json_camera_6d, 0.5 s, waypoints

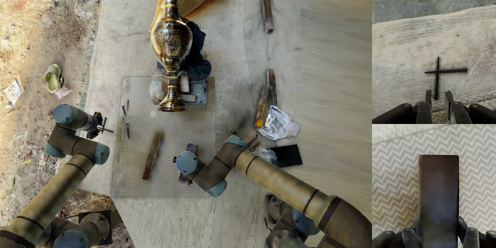R 13 192 985, 3 20 98, -97 -24 7, 57. L -436 20 1033, 1 18 98, 24 -96 17, 22. Camera 1104, 0 -19 -98
{"right": {"position": [0.013, 0.192, 0.985], "rotation": [-0.246, 0.951, -0.188, -0.969, -0.236, 0.073], "gripper": 0.057}, "left": {"position": [-0.436, 0.020, 1.033], "rotation": [-0.970, -0.235, 0.055, 0.241, -0.956, 0.169], "gripper": 0.022}}

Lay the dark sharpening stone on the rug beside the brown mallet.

{"right": {"position": [0.011, 0.196, 1.006], "rotation": [-0.241, 0.953, -0.185, -0.970, -0.231, 0.071], "gripper": 0.017}, "left": {"position": [-0.444, 0.015, 1.035], "rotation": [-0.957, -0.288, 0.049, 0.292, -0.940, 0.178], "gripper": 0.022}}
